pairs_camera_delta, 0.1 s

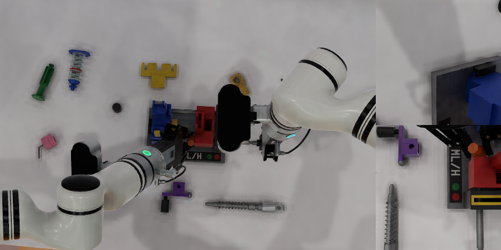R 142 32 884, -1 25 97, 5 -97 25, 12. L -3 28 887, 41 -23 88, 4 -96 -27, 17. Camera 917, 0 -25 -97

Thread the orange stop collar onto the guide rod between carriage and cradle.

R: position x=-11 y=-1 z=-1 rotation rx=+0.1 ry=-0.3 rz=+0.0 grip=-12 | L: position x=+0 y=+0 z=+0 rotation rx=-0.1 ry=+0.0 rz=-0.1 grip=-14
